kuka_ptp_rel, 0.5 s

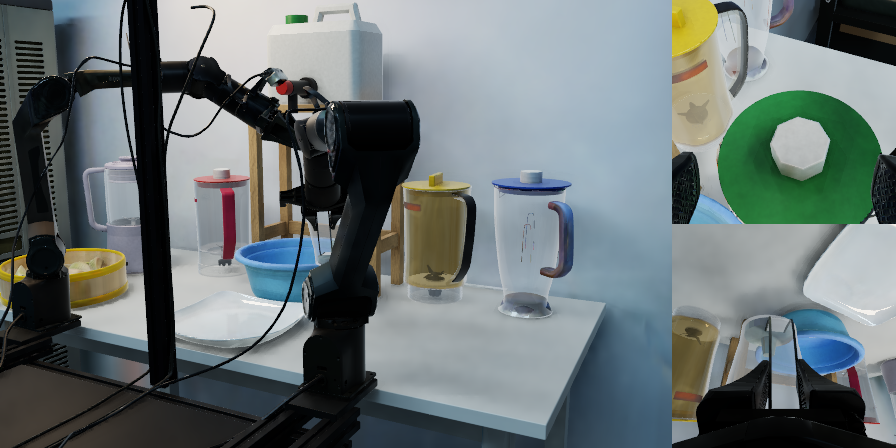R joints 41 49 -35 -17 39 22, 206 -158 206, 61 31 -73, -49 87 -3, 23. L joints -42 88 -86 -36 41 43, 275 -77 340, 32 -79 -53, -93 -37 -2, 73. Camera -817 -725 421, 87 46 -18, 47 -88 -1

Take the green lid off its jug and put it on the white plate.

R: PTP_REL {A1 1.63, A2 1.36, A3 -0.92, A4 1.23, A5 -0.59, A6 -2.03}
R: GRIP(0.0)
L: PTP_REL {A1 0.00, A2 1.62, A3 -3.17, A4 2.56, A5 4.55, A6 -1.74}
L: GRIP(74.0)
